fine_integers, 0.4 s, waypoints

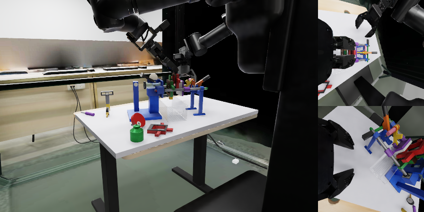R 474 -103 67, -34 29 -90, 85 49 -16, 76. L 369 58 216, -27 -66 -71, -92 38 0, 18. Camera -407 690 313, 79 -55 -26, -57 -82 0
47403,-10348,6663,-13852,-23014,-1061,7577,36899,5810,21569,13506,-20207,5658,1781

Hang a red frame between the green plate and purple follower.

47426,-10335,6688,-13841,-23034,-1085,7597,36866,5805,19694,13498,-20212,5629,0
